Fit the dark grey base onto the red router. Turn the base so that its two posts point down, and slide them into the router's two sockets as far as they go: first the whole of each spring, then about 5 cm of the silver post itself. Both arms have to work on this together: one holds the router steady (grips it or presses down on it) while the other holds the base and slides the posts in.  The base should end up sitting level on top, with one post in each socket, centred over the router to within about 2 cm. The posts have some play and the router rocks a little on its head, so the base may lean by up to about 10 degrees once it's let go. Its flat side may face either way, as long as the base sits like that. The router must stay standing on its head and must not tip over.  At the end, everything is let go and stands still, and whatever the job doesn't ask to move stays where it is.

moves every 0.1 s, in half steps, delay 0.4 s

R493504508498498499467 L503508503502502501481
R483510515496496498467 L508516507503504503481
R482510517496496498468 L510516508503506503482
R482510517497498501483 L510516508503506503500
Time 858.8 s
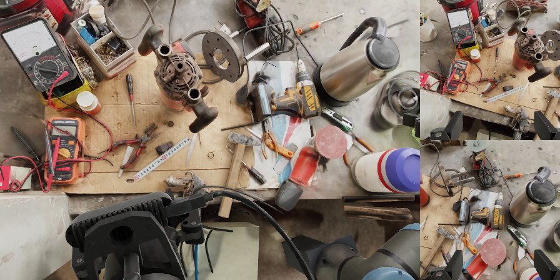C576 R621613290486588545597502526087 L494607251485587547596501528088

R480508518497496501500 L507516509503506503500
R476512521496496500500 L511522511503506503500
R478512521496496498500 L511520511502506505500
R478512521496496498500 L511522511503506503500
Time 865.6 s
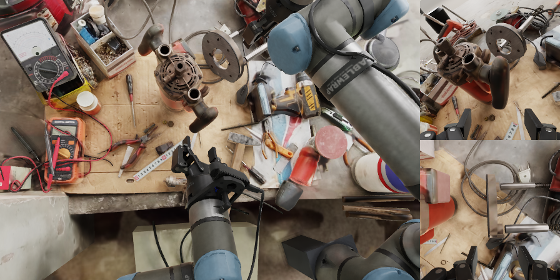C576 R556657345486599497580513559055 L523667282498559581587541473069

R488510508500498500500 L501504503
R488508508 L501502503
R489508506 L502504501502502501500
R491508505 L502502501
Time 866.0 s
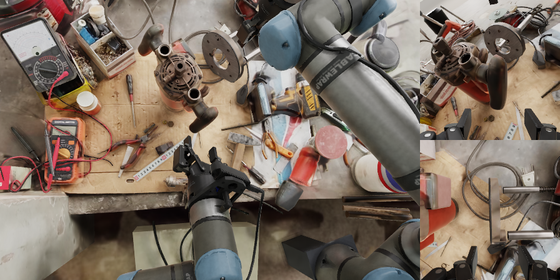C576 R554660347485599496579514560055 L524669283498559581587541472069

R491506505498498499500 L502504501
R491506505 L499504502
R494504504
R494504504
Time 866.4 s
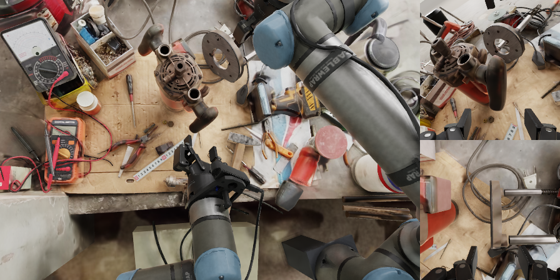C576 R552662348485599495578514560055 L524669283499558581586542471069

R494502504
R495504502
R494504504
R494504504
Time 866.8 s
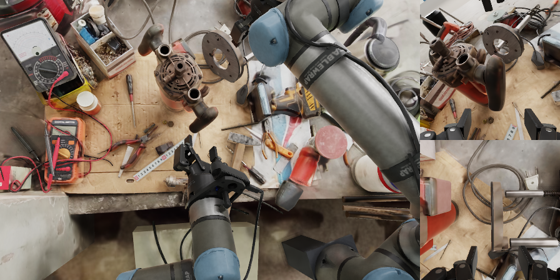C576 R551663349486599494578515561055 L524670283499558582586542471069

R494504504
R495502502
R494502504
R494502504
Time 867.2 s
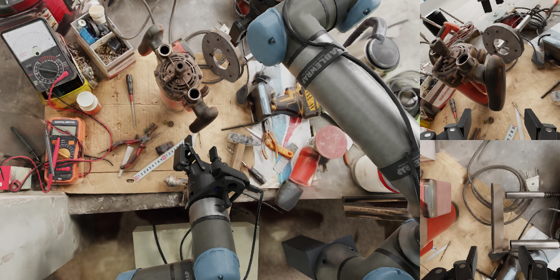C576 R550663349486599494578515561055 L524670283499558582586542471069

R494504504
R495504502
R495504502
R495504502498498499500
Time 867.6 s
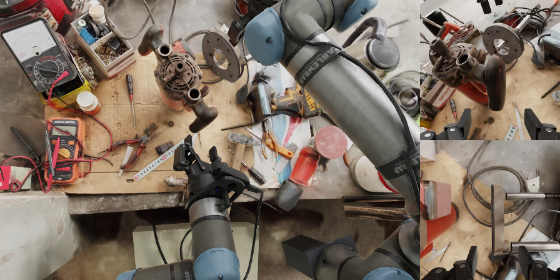C576 R549664350486599494578515561055 L524670283499558582586542471069

R496502505
R497500503
hold
hold
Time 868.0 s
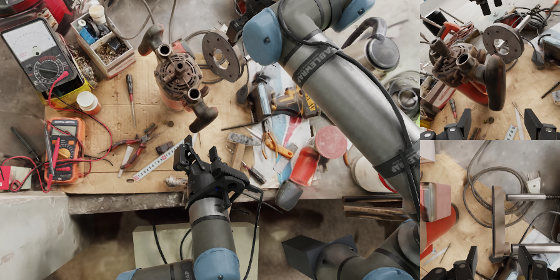C576 R549665350486599494578515561055 L524670283499558582586542471069

hold
R498510499 L501504507
R497518501 L500510515
R496526500 L501514524
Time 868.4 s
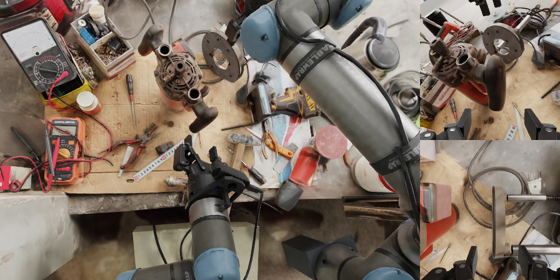C576 R548665350486599493578515561055 L524670283499558582586542471069

R494530500 L502516527
R494530500 L502516527
R494530500 L501516524
R496520498 L500512515
R496520498 L503510514
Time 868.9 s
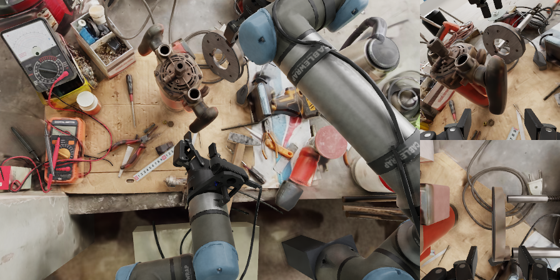C576 R548668350486599494577515561055 L524671286499558582586542471069

R498518499 L503510514
R496520498 L501512518
R496518498 L500512515
R496516498 L501510513
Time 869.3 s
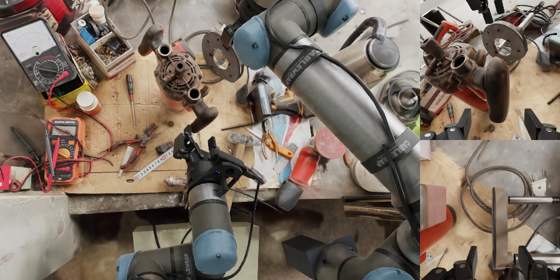C576 R547672350486599493577515561055 L524674290499558582586542471069

R498516499 L501508513
R498514499 L502506512
R498512499 L501504507
R498510499 L502504505
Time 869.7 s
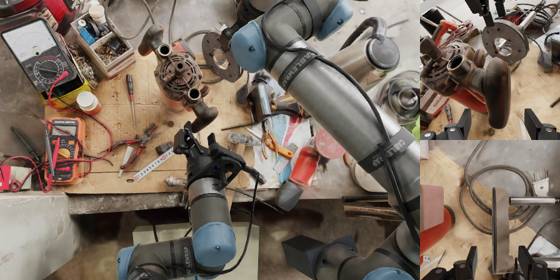C576 R546675350486599494577515561055 L524676293499558582586542471069

R498510499 L501506507
R498510499 L501506509
R499510497 L501506507
R499510497 L500504504
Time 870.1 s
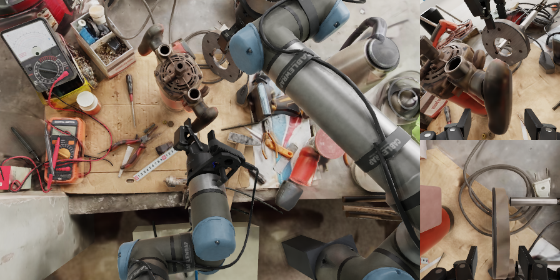C576 R546677350486599494577515561055 L524677295499558582586542471069

R499510497 L500506504
R498508499 L500504504
R498508499 L500504504
R500506500 L500502504
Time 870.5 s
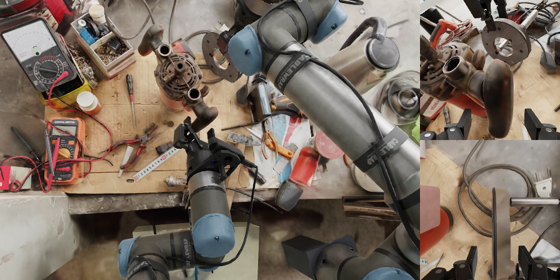C576 R546678350486599493577515561055 L524678297499558582586542471069

R500506500 L502504505
R501506498 L502504505
R499506497 L501504503
R499508497 L501502503
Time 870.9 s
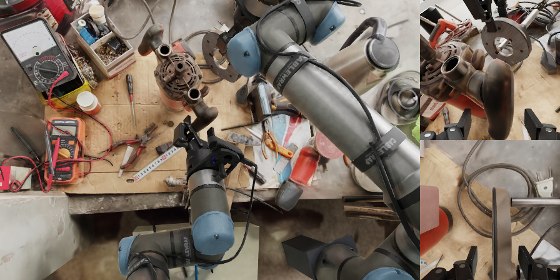C576 R546679350486599493577515561055 L524678297499558582586542471069

R498506499 L501502503
R500508500 L500504504
R500506500 L500504504
R500508500 L500504504
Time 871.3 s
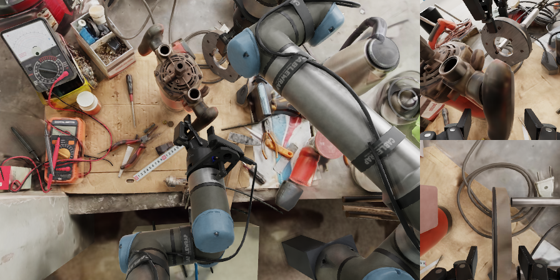C576 R546680350486599493577515561055 L524679298499558582586542471069

R500506500
R501504498500502500460 L502502501499500502460
R501502498500502500460 L502500501499500502460
R501502498500502500460 L502500501500500500460
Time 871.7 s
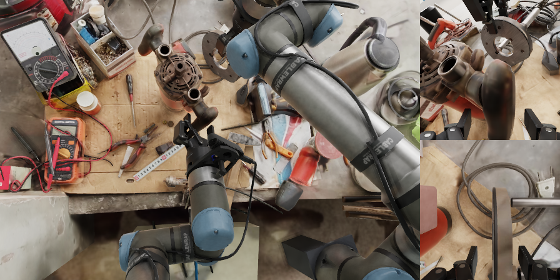C576 R545681350486599493577515561055 L524679299499558582586542471069

R498498499499500502460 L500500500500500500460
R498498499499500502475 L498500499500500500464
R500498500500500500485 L498500499500500500463
R501498503500500500485 L498500499500500500463
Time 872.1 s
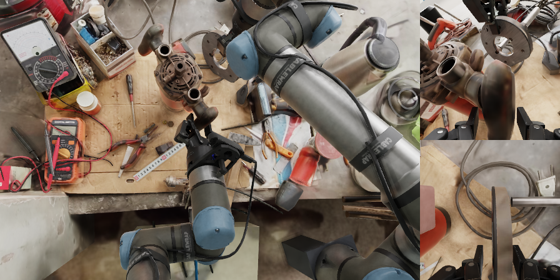C576 R546682350486599493578515561033 L525680299499558581586543471044

R501498503500500500485
hold
hold
hold
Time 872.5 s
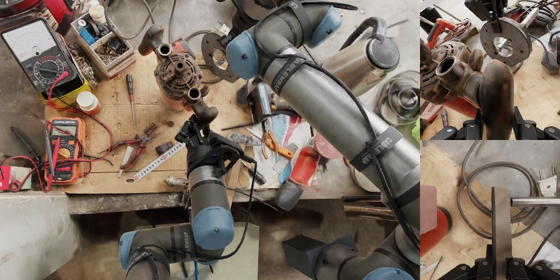C576 R545682350486599493578515561016 L525680299499558582586542471037

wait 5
R500486500
R498470499
R498432499
R498404499
R503380499500502506490
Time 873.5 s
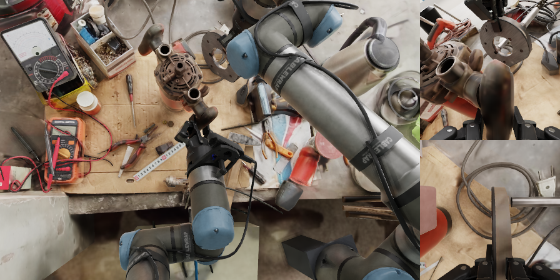C576 R545682350486599493578516561015 L525680299499558582586542471037

R506376496497504512490
R510370496494508521490
R511370494493510527490
R510378491491514533490
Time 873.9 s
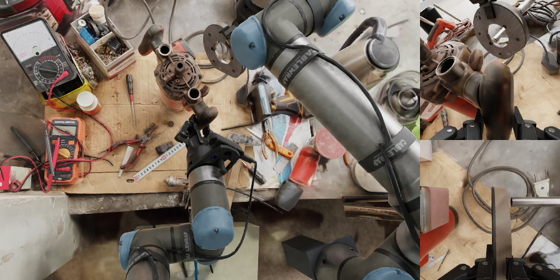C576 R545670350486599493578516561015 L525680299499558582586542471037

R508384486490514535490
R502396484489516537490
R499402480489516539490
R496408479489516539490
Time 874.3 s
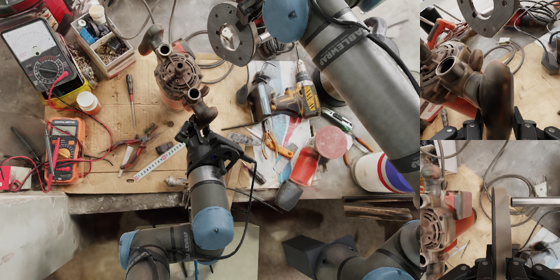C576 R547647349472596490578529556015 L525680299499558582586542471037

R496410477489516539490
R492412477489516539490
R491414475489516539490
R480424470489514539490
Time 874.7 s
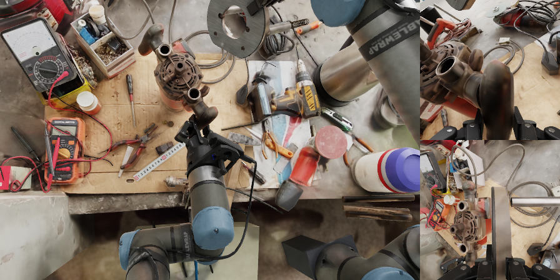C576 R547629347450586487574550545015 L525680299499558582586542471037

R475434466489516539490
R466444462488516540490
R465446460488516540490
R461446458488514540490
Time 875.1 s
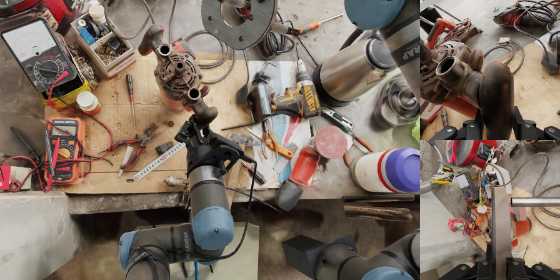C576 R546614343430570488563570534015 L525680299499558582586542471037

R459446457489514539490
R465460464489512532490
R474472470492510525490
R479482476494508519490
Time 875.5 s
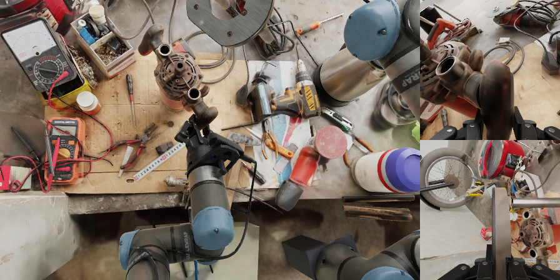C576 R540603337413549491546586523016 L525680299499558582586542471037

R479486478494508519490
R478494480492506519490
R478500480492506519490
R480506481494506515490
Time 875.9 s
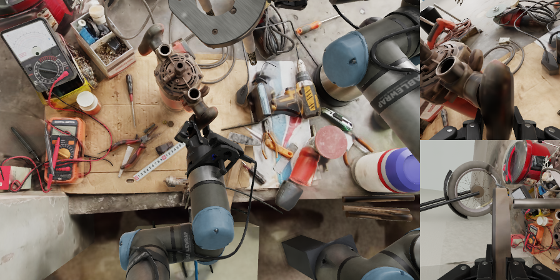C576 R534596331405531496530594515016 L525680299499558582586542471037

R482506482495506513490
R483506484495506513490
R487504488496504509490
R489506491497502507490
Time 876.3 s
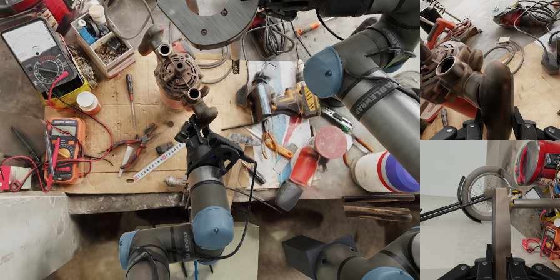C576 R531595327402520499519598510016 L525680299499558582586542471037

R490506492497502507490
R489506489498502510490
R491506490497504507490
R490506492498502506490
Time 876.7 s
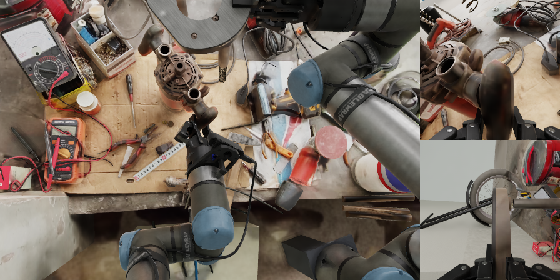C576 R528595325401513502513599507016 L525680299499558582586542471037

R490506492498502506490
R492504493500502506490
R492506493498502506490
R493506495498502506490
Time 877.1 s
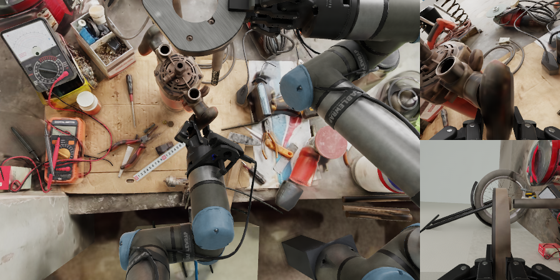C576 R526596324400508504508600505016 L525680299499558582586542471037

R493506495
R495504496498502504490
R496504494
R496502494
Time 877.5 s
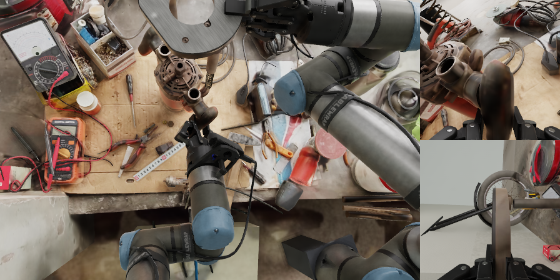C576 R525597323400504505504600504016 L525680299499558582586542471037

R495504496499502502490
R495502496
R496502494498502504490
R496502494
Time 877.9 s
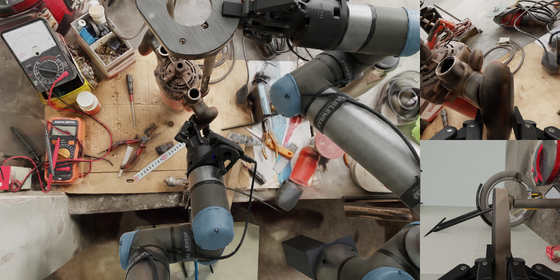C576 R524597322400502506502600503016 L525680299499558582586542471037

R496502494498500504490
R495504496
R495504496498502504490
R495504496
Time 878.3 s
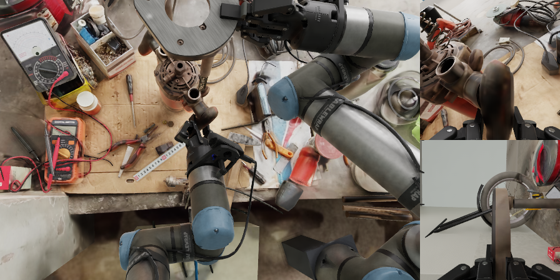C576 R524598321400501507501600503016 L525680299499558582586542471037

R497504497498502504490
R497502497
hold
hold
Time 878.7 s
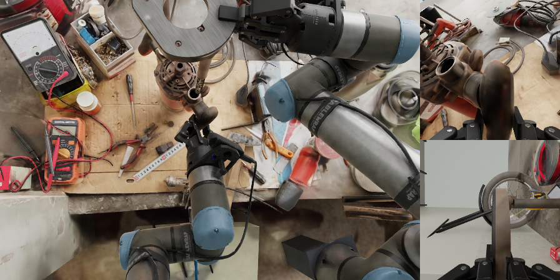C576 R523598321400499507499600503016 L525680299499558582586542471037

hold
hold
hold
hold
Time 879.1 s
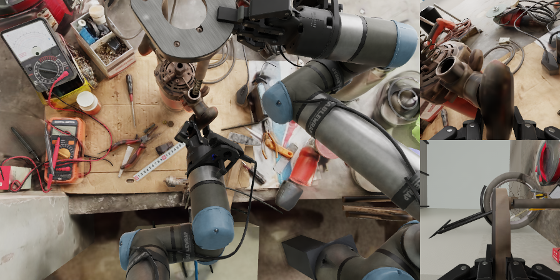C576 R522598320400498508498600502016 L525680299499558582586542471037

hold
R502504501
R502510501
R501522503
R501532503
R501536503500502500490
R501532503
R500532504
R499534502
R499538502
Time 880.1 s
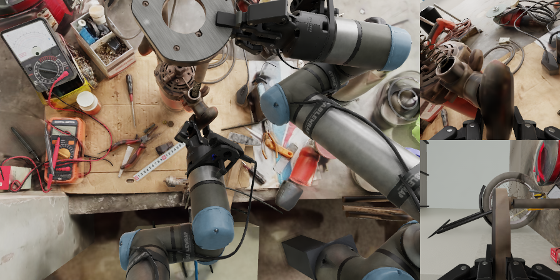C576 R523602320400497508498600502016 L525680299499558582586542471037

R499536502
R499534502
R500530500
R502528501
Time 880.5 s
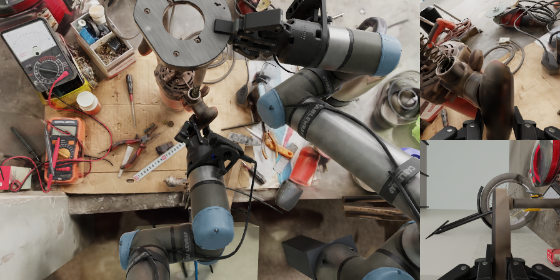C576 R523607321400497509497600502016 L525680299499558582586542471037

R501524503
R499524502
R499522502
R499520502
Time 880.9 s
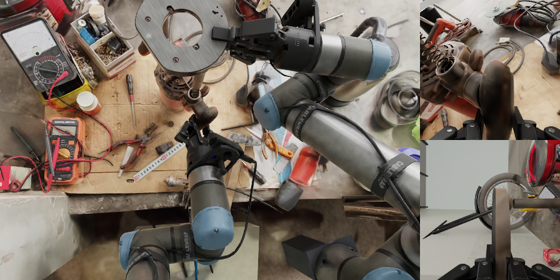C576 R523613321400497509497600502016 L525680299499558582586542471037

R499518502
R501516503
R502516501
R502514501
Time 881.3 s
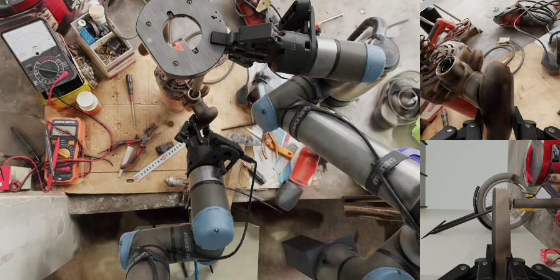C576 R523616321400497509497600502016 L525680299499558582586542471037

R500514500
R499512502
R499512502
R499508502
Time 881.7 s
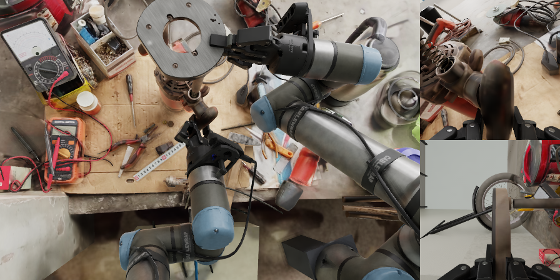C576 R523619321400497509497600502016 L525680299499558582586542471037

R499508502
R500508500
R500510500
R502508501
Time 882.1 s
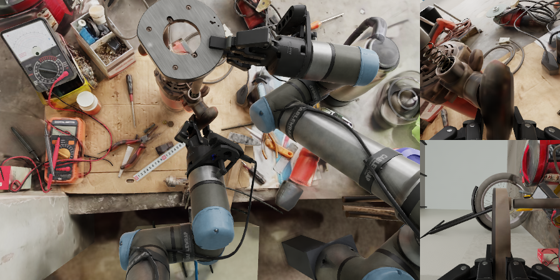C576 R523620321400497509497600502016 L525680299499558582586542471037

R499510502
R499510502
R499510502
R501508503
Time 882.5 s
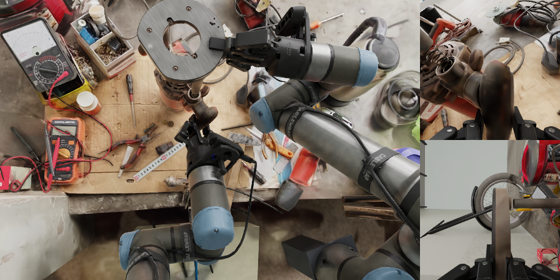C576 R523621321400497509497600502016 L525680299499558582586542471037

R502508501
R502508501
R500510500
R499508502
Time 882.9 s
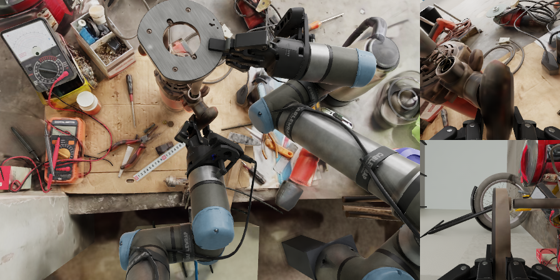C576 R523622321400497509497600502016 L525680299499558582586542471037

R499506502
hold
hold
hold
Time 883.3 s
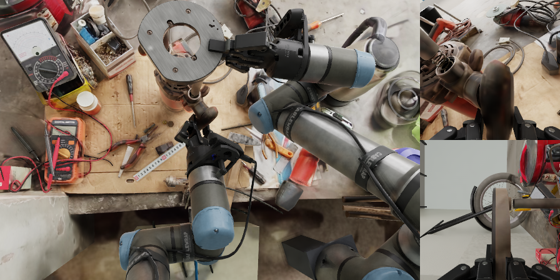C576 R523623321400497509497600502016 L525680299499558582586542471037

hold
hold
hold
hold
R501508503499502502490
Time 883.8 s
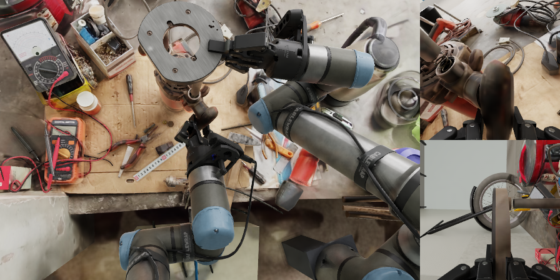C576 R523624321400497509498600502016 L525680299499558582586542471037

R503516503497504503490
R505516504
R502516501
R500518500
R500522500
R501524498
R501524498
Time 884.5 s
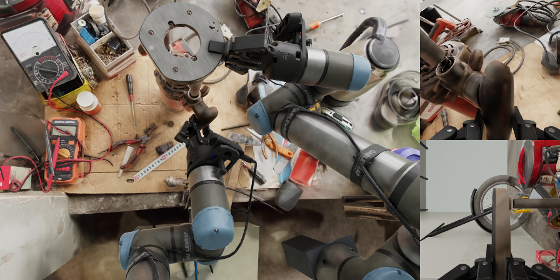C576 R523626322401496511496600501016 L525680299499558582586542471037

R501518498
R500518500
R500518500
R500524500
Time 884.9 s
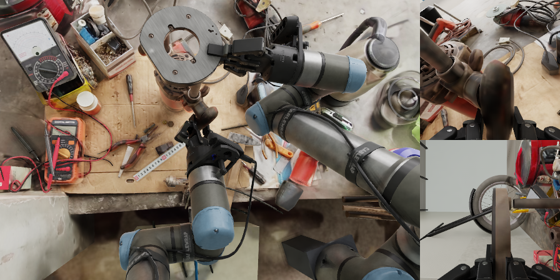C576 R523629322401496511496600501016 L525680299499558582586542471037

R501522498
R503520499
R503518499
R500516500
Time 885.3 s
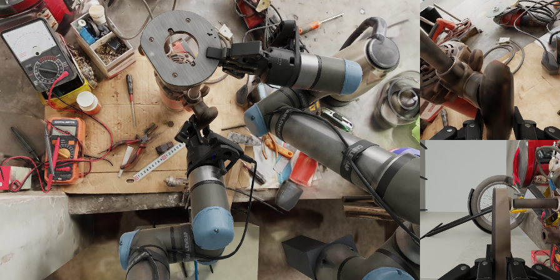C576 R523633322401496511496600501016 L525680299499558582586542471037

R500512500
R500510500
R501510498
R501512498
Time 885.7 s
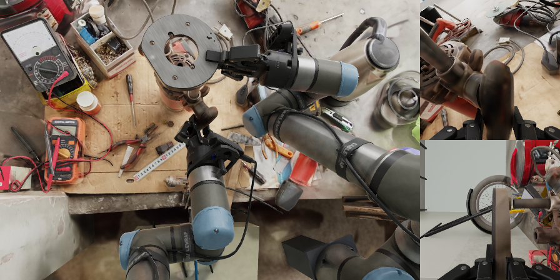C576 R523636322401496511496600501016 L525680299499558582586542471037

R501512498
R500510500
R500510500
R500508500
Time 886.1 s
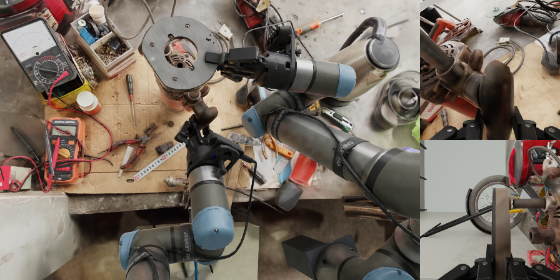C576 R523638322401496511496600501016 L525680299499558582586542471037

R500506500
R500506500
R501506498
R501506498
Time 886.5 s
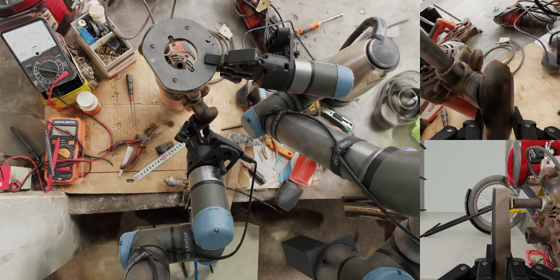C576 R523640322401496511496600501016 L525680299499558582586542471037

R501504498
R500506500
R500506500
R500508500
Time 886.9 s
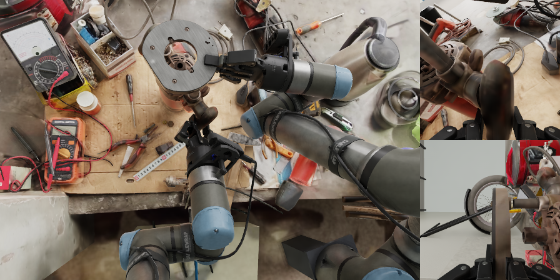C576 R523641322401496511496600501016 L525680299499558582586542471037

R500506500
R500506500
R500506500
R500504500
